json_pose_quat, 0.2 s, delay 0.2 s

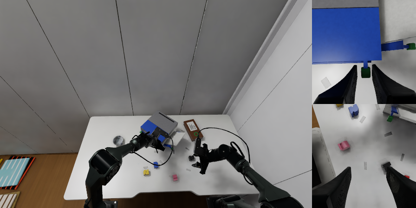R 214 -187 169, 16 44 -88, 94 -33 0, 58. L 353 23 119, 38 -32 -87, -64 -77 0, 23. Camera -84 59 985, 67 -3 -74, -3 -100 2
{"right": {"position": [0.214, -0.187, 0.169], "rotation": [0.138, -0.792, -0.560, -0.197], "gripper": 0.058}, "left": {"position": [0.353, 0.023, 0.119], "rotation": [0.086, 0.909, -0.329, 0.240], "gripper": 0.023}}

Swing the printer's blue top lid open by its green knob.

{"left": {"position": [0.355, 0.022, 0.120], "rotation": [0.087, 0.908, -0.328, 0.245], "gripper": 0.020}}
